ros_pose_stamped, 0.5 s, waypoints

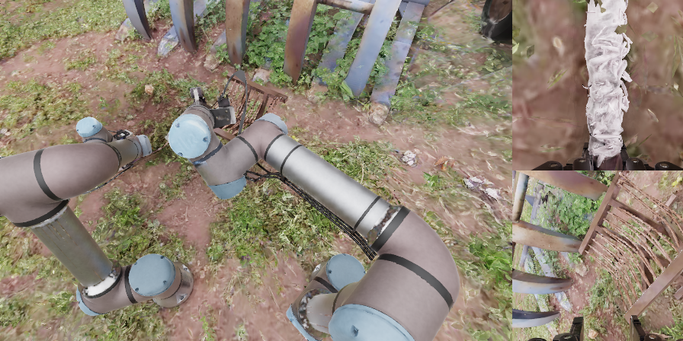R 409 124 488, 80 10 -60, -58 -13 -80, 45. L 511 557 43, 14 -2 -99, 86 50 11, 23. Camera -145 -40 1075, 51 2 -86, 0 -100 -2
right_pose: {position: {x: 0.4094, y: 0.1239, z: 0.4881}, orientation: {x: -0.686, y: 0.572, z: -0.305, w: 0.330}}
right_gripper: {position: 0.0447}
left_pose: {position: {x: 0.5114, y: 0.5570, z: 0.0427}, orientation: {x: 0.498, y: 0.864, z: 0.026, w: 0.065}}
left_gripper: {position: 0.0234}

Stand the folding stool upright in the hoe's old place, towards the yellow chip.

right_pose: {position: {x: 0.4095, y: 0.1239, z: 0.4881}, orientation: {x: -0.685, y: 0.573, z: -0.305, w: 0.330}}
right_gripper: {position: 0.0446}
left_pose: {position: {x: 0.5101, y: 0.5568, z: 0.0341}, orientation: {x: 0.498, y: 0.864, z: 0.025, w: 0.063}}
left_gripper: {position: 0.0003}
